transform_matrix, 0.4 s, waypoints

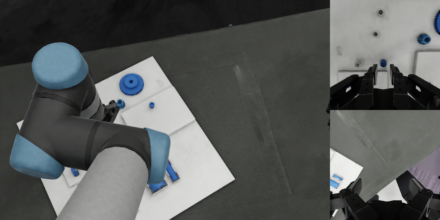R 325 -254 320, 1 -2 -100, -66 -75 0, 85. L 533 153 59, 0 0 -100, 28 -96 0, 24. Camera 239 64 777, 39 -10 -91, -24 -97 0
right matrix: 0.747 -0.665 0.011 0.325 -0.664 -0.747 -0.016 -0.254 0.019 0.005 -1.000 0.320; gripper: 0.085
left matrix: 0.959 0.283 -0.001 0.533 0.283 -0.959 -0.002 0.153 -0.002 0.002 -1.000 0.059; gripper: 0.024

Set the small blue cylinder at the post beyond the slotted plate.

left matrix: 0.959 0.284 0.000 0.534 0.284 -0.959 0.000 0.153 0.000 0.000 -1.000 0.033
